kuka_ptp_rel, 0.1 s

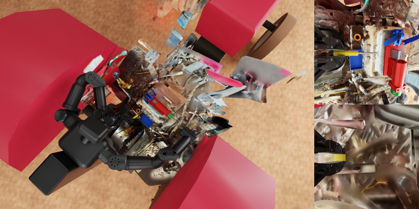R joints -80 -51 100 -44 93 -51 -11, 524 -520 18, 28 0 -96, 0 100 0, 20. L joints 79 163 59 -150 141 -47 72, 258 -70 189, 38 -29 -88, -14 -96 25, 16. Camera 324 -289 1586, 12 10 -99, 66 -76 0

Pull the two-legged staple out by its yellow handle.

R: PTP_REL {A1 0.01, A2 -0.23, A3 -0.06, A4 -0.36, A5 -0.05, A6 0.06, A7 0.12}
R: GRIP(37.8)
L: GRIP(0.0)
